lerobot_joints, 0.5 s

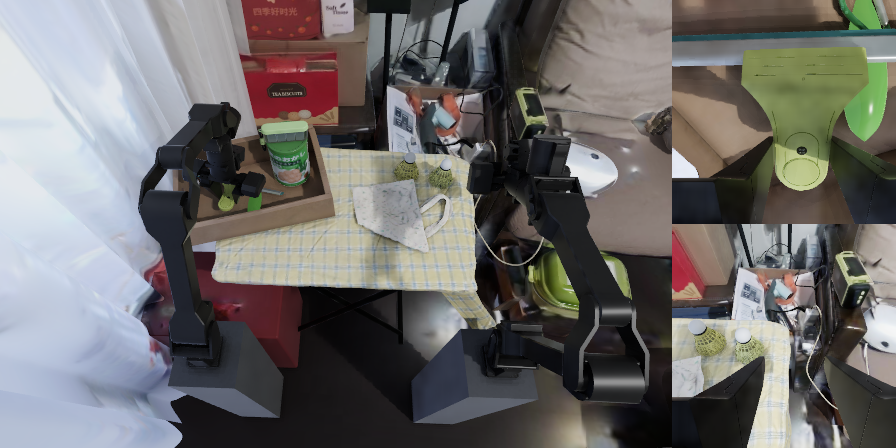R joints -1 66 50 -21 0 0, 356 -316 197, 80 -1 -60, -1 -100 1, 44. L joints -2 120 95 -73 -5 10, 365 316 51, -14 9 -99, -21 -98 -6, 34. Camera -185 20 887, 50 2 -87, 3 -100 -1
{"right_j1.pos": -1.1, "right_j2.pos": 66.1, "right_j3.pos": 50.1, "right_j4.pos": -21.1, "right_j5.pos": -0.1, "right_j6.pos": -0.4, "right_grip.pos": 51, "left_j1.pos": -1.6, "left_j2.pos": 120.2, "left_j3.pos": 94.9, "left_j4.pos": -73.1, "left_j5.pos": -5.1, "left_j6.pos": 10.0, "left_grip.pos": 40}

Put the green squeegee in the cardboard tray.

{"right_j1.pos": 2.1, "right_j2.pos": 72.2, "right_j3.pos": 56.1, "right_j4.pos": -31.7, "right_j5.pos": -0.6, "right_j6.pos": 11.4, "right_grip.pos": 51, "left_j1.pos": -1.8, "left_j2.pos": 120.3, "left_j3.pos": 95.0, "left_j4.pos": -73.2, "left_j5.pos": -5.4, "left_j6.pos": 9.8, "left_grip.pos": 60}
